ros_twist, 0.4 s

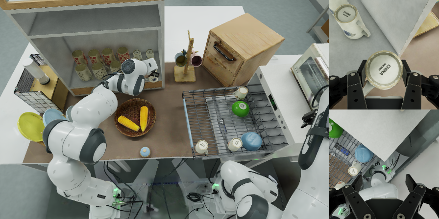R 137 -585 431, -1 0 -100, -73 -68 1, 88. L 672 55 211, 55 -29 -78, -48 -88 0, 55. Camera -89 18 1090, 49 -2 -87, -5 -100 0

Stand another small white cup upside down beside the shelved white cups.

right_twist: {linear: {x: 0.000, y: 0.000, z: 0.000}, angular: {x: 0.00, y: 0.00, z: 0.00}}
right_gripper: {position: 0.088}
left_twist: {linear: {x: 0.091, y: -0.007, z: -0.053}, angular: {x: 0.00, y: 0.00, z: 0.01}}
left_gripper: {position: 0.014}
